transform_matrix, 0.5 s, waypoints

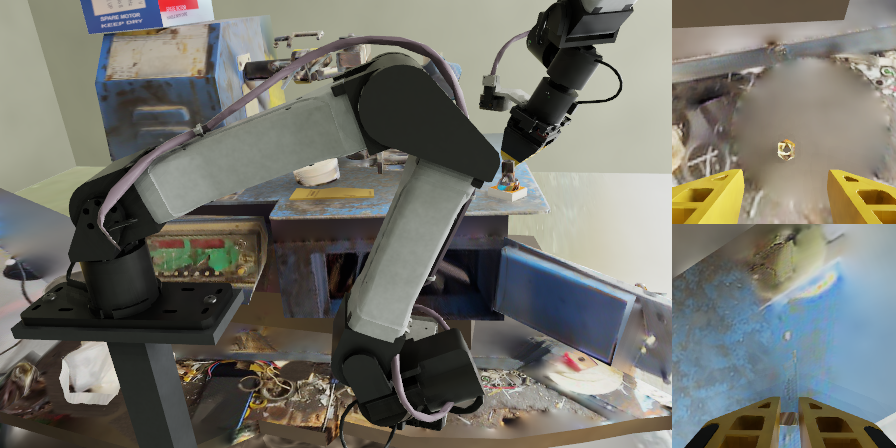R 444 -109 276, 18 45 -88, 87 -49 -7, 8. L 166 44 39, 77 -11 -63, -16 -99 -2, 42. Camera -409 4 545, 90 19 -40, 17 -98 -9
right matrix: 0.459 0.870 0.179 0.444 0.750 -0.487 0.448 -0.109 0.477 -0.072 -0.876 0.276; gripper: 0.008
left matrix: 0.618 -0.162 0.769 0.166 -0.117 -0.987 -0.113 0.044 0.777 -0.021 -0.629 0.039; gripper: 0.042

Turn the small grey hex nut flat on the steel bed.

right matrix: 0.697 0.697 0.168 0.453 0.674 -0.717 0.176 -0.103 0.243 -0.010 -0.970 0.303; gripper: 0.003
left matrix: 0.619 -0.162 0.769 0.166 -0.117 -0.987 -0.114 0.043 0.777 -0.020 -0.629 0.039
